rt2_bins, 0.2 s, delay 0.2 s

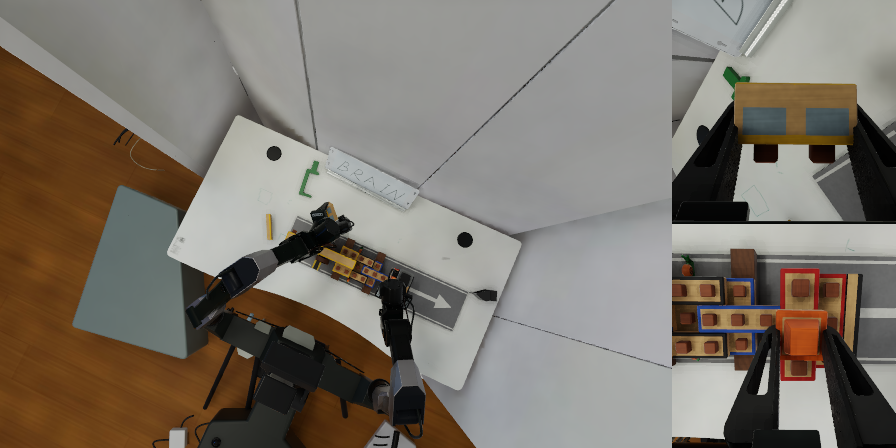R 352 -208 177, 50 0 -87, 1 -100 1, 31. L 482 88 136, 71 0 -71, -57 -59 -57, 63. Camera 330 -4 1430, 10 4 -99, 41 -91 0

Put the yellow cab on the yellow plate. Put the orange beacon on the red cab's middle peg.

0 128 128 127 128 128 128 254 127 128 130 132 127 124 198
